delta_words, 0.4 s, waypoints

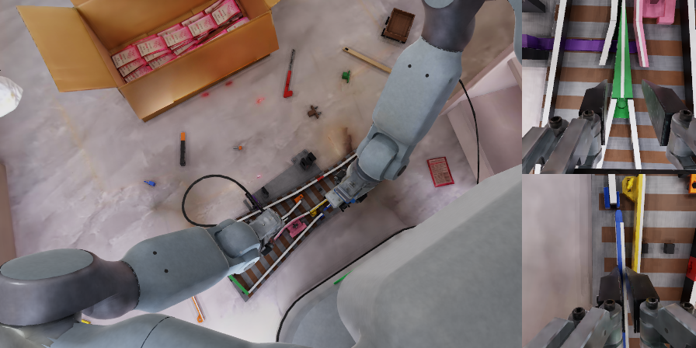R 215 1030 196, -11 99 -9, -65 0 76, 6. L 11 1019 93, 21 97 16, 63 -1 -77, 29. Camera 1089, 0 97 25, 100 0 0

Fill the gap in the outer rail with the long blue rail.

R left 1 down 3 near 2 ccw 1 close 6 L right 0 tipaway 0 close 1
